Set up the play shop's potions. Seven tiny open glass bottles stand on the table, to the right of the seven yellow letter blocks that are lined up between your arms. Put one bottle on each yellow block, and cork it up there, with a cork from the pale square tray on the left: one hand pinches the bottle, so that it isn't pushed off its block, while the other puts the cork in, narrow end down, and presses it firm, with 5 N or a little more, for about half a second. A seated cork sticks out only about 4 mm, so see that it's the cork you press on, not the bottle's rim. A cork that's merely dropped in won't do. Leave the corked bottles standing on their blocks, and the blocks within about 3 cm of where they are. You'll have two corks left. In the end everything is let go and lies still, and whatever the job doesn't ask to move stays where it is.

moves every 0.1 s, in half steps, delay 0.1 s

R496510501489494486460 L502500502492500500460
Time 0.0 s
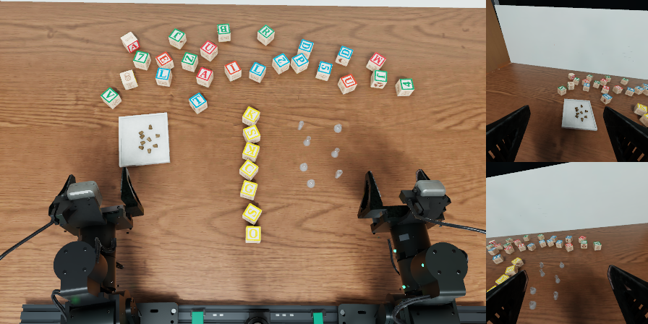C570 R570672311492509599599507508092 L438674310487511599599495513093

R490518502476488472460 L505500503483502497460
R483528506460472453460 L504494511469502496460
R475516507453454440477 L508470517467504497464
R469514510453438440489 L510462529465506497476
R462512512457424448500 L512468536463508499493
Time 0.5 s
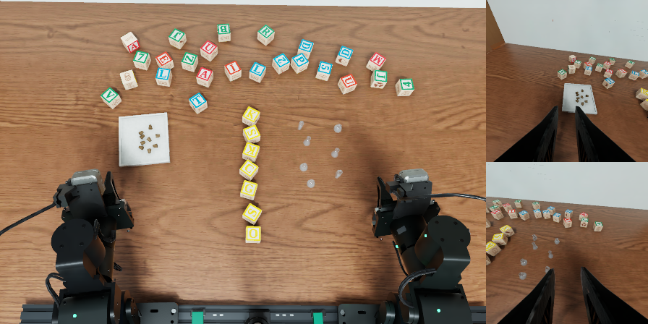C570 R569684311486547587597488522031 L439680312489538592599495514017

R460508516465416460500 L511476545463508499500
R462504522472410473500 L513480553463508499500
R467500529483410489500 L512488559463508499500
R470498535490410500500 L511494565463508499500
R476496542501416514500 L512506569464510501500
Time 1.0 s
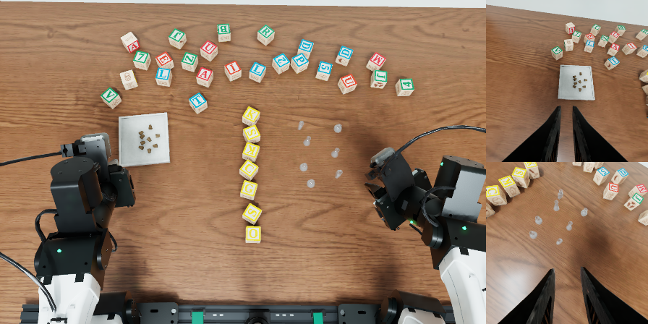C570 R566693314460577550573493568031 L441684320495570571599496511017

R481494549511420524500 L513514573464510501500
R492496559522430536500 L515526574464510501500
R499500564528438545500 L516536576464510501500
R505500562534452546500 L514540569468510502500
R510498561540466545500 L512540561474510501500
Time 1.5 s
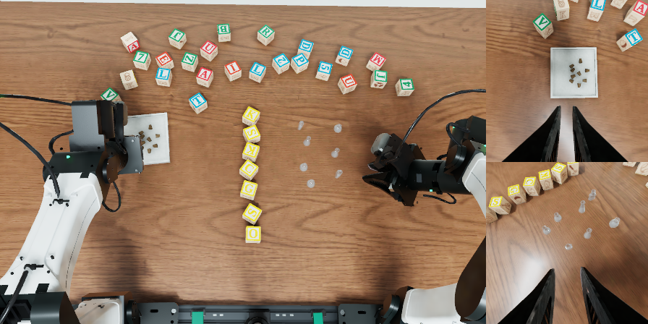C570 R566700322429566524541511591031 L444697331499591542600498507017

R511492553540478537500 L510526551482508502500
R512492547537486531500 L509518545488506502500
R505486536529492521500 L507500535
R502484528523496514500 L504490530
R500482520516498509500 L503482524506504501500
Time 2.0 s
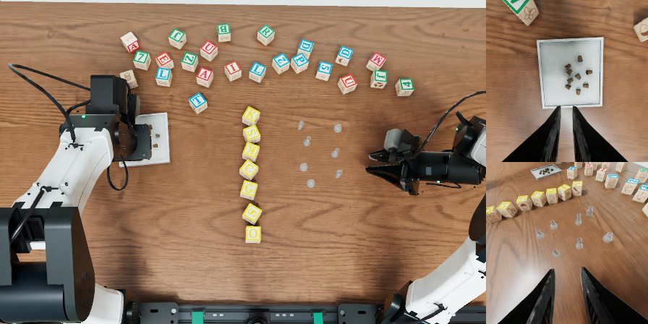C570 R568702327418551524530504595031 L445704334500595530600499505017

R502484518512500508500 L501482524506504501500
R501486516507502507500 L503484524506504501500
R501488516506502507500 L503484524506502501500
R500490512506502507500 L502486518
R502494508 L502492510
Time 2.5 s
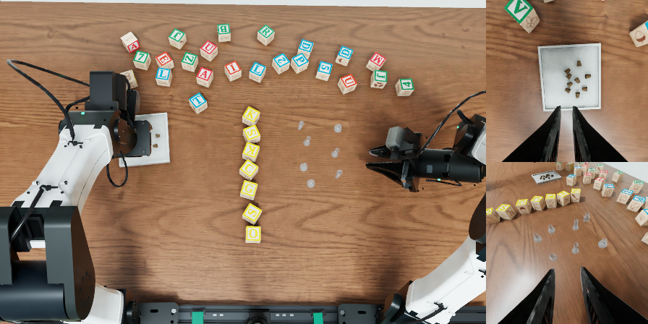C570 R568700329416548526530500595031 L445702337500595532600499504017

L501498506
hold
hold
hold
hold
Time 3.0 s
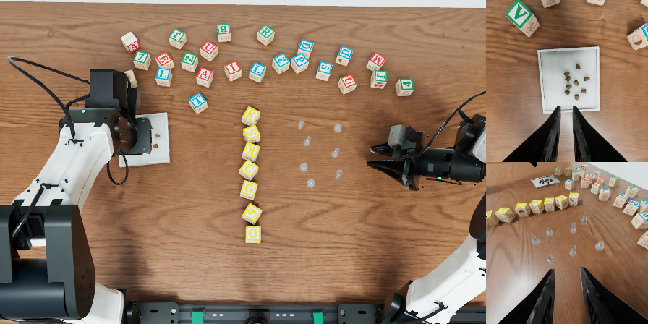C570 R568700329416546527530500595031 L445702337500595532600499504017

R500504512498498500510 L505500503494518501500
R501504526500496500510 L509504504488534500500
R500506549500494502505 L516508507478564504500
R497506564501490504500 L522514510472586504500
R491508573501488506500 L525514513471604508500
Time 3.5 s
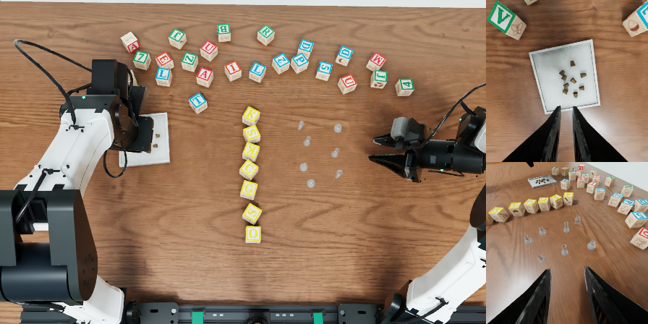C570 R571700337415546526529501596040 L447703338504598519598500479017

R486510572503488505500 L528514515473612510500
R480514561503490505500 L528512515477614515500
R476520550503492504500 L528514517477616519500
R472524530501494504500 L519514514481616526500
R469526521 L513516514484616532500
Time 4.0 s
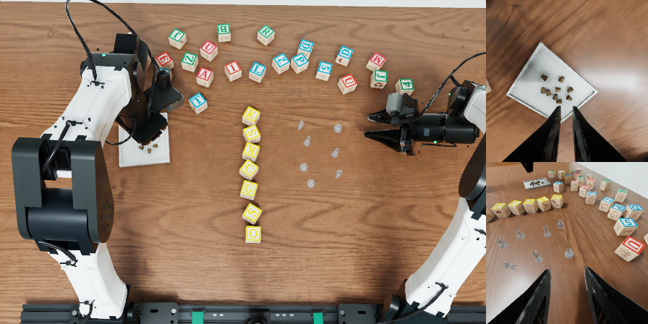C570 R569704349412543522524499597040 L454706343501600498561498421017

R472524512 L506514511486608533500
R471522506 L502514510489598535500
R469524500492498502500 L494520499493566524500
R468528494490498502500 L487526488495538515500
R469532490489500504500 L484530481494516509500
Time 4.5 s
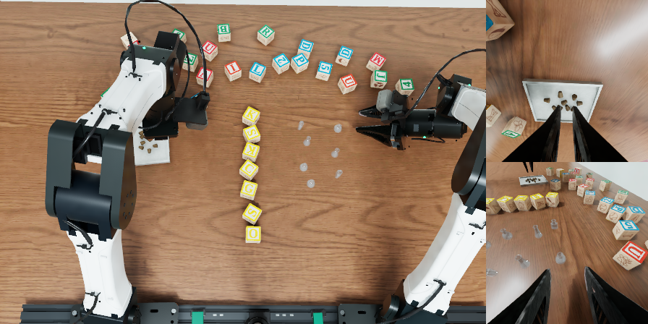C570 R566707353412543522523495597040 L458708346483599499510500401017

R473532487489500504500 L485536468491508508500
R474528483487500505500 L488532472493502506500
R476524482486500503500 L488530472493500504500
R478518484488498502500 L491522475494500501500
R480516484488498502500 L491518477494500501500
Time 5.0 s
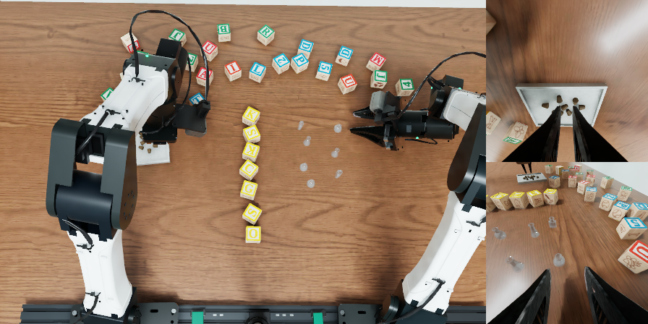C570 R564710353412542522523496597040 L457712344481598498508499400017

R483516485490498502500 L492514479494500501500
R483514485492498502500 L492512479494498501500
R483512487492498502500 L492512479494498501500
R487512486492500502500 L492512481
R492508491 L495508485
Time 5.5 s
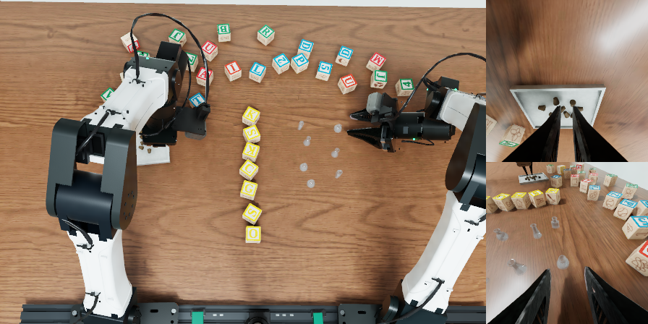C570 R562711352412542520522500597040 L456713342481598496507497400017

R497504495 L496504493
L499500496
hold
hold
hold
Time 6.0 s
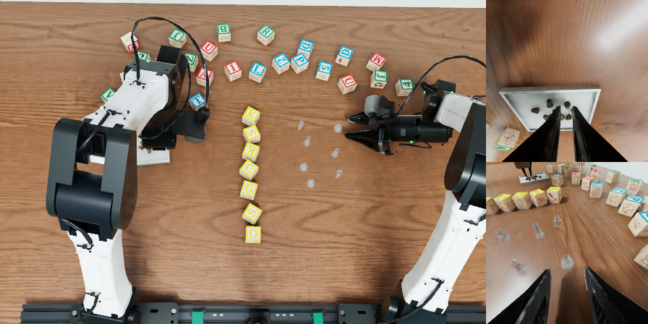C570 R562712351412542520523502597040 L456714341481598495507496400017

hold
R500496502
R502496502
R502496502
R500496502
R500496502
R502496502
R500496502
R500496502
R500496502
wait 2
R502496502
R496502503 L500504498
R490506502 L502508498
R486510503 L502510498
R483514497 L500510500
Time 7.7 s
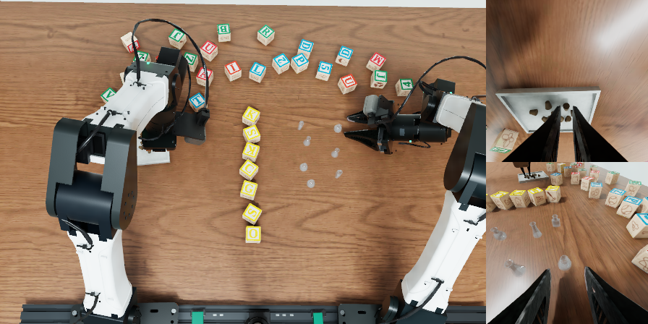C570 R561713352412542521522499597040 L456715341481598495507496400017

R485510497 L500510500
R487510497494502501500 L500512498
R485510497494502501500 L500514498
R485508499494500501500 L500514500
R487504497493500504500 L500512500
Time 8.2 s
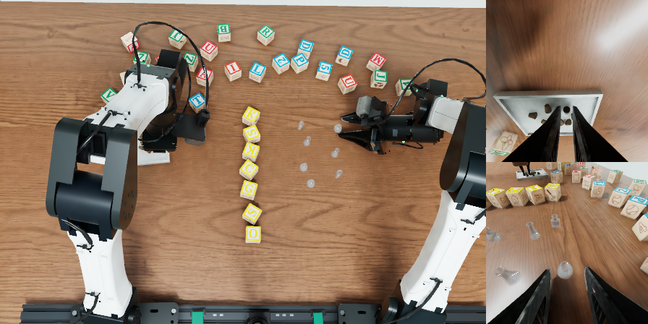C570 R558715353412543521522498598040 L456716341481598496507497400017

R493504497 L500512500
R498504498 L500512500
R498504498 L500512500
R498504498 L500512498
R498504498 L500512498
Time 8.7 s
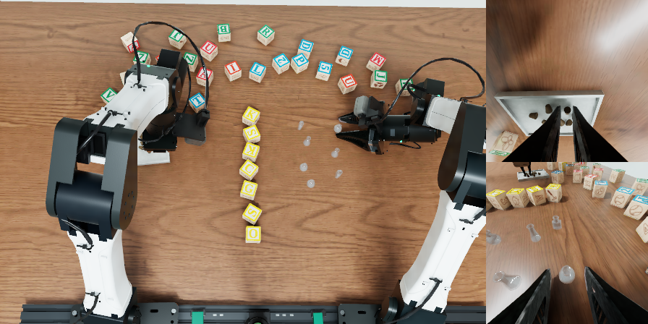C570 R557715352412543520522499598040 L456716341481598496507498400017

R498504498 L500512498
L500512498
L500510498
L500510498
R500504498 L500506500
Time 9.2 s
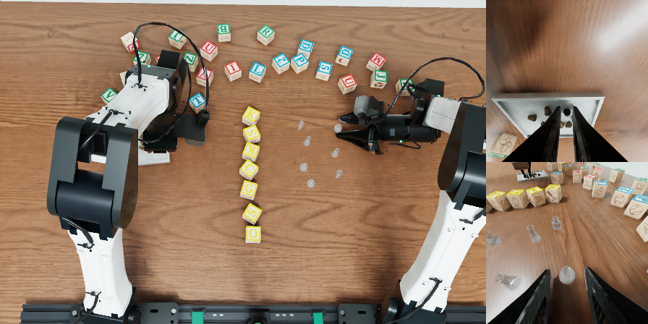C570 R557715352412542520522500597040 L456717341481598495508497400017

R500504498
R500504498
R500504500
R500504500
R500506500
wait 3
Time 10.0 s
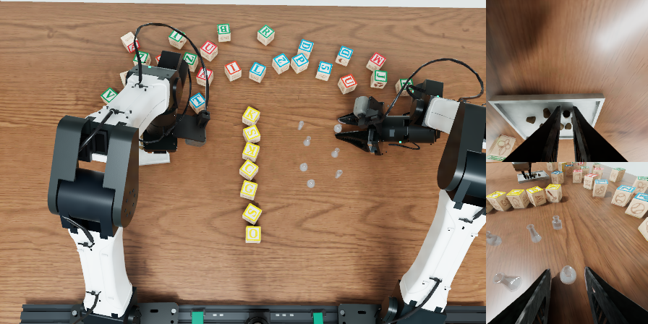C570 R557715352411542520522501597040 L456717341481598495508497400017

hold
hold
R500498502502500498473 L500504500498498500500
R500498502502500498473 L498510498
R500498500502500498487 L500510498498498500490
L499510496496500501490
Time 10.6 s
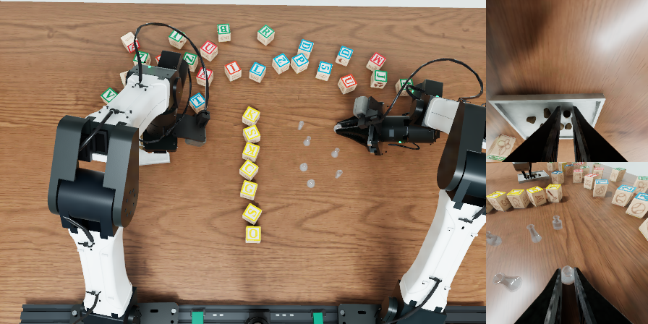C570 R557715352411542520522501597016 L456717342480598496508498400010

L500510492
L500508492
R502498500500500498507 L500508492
L500510492
R502492500 L500510492
R502486500 L500510492
R502476502 L501498494496500499500
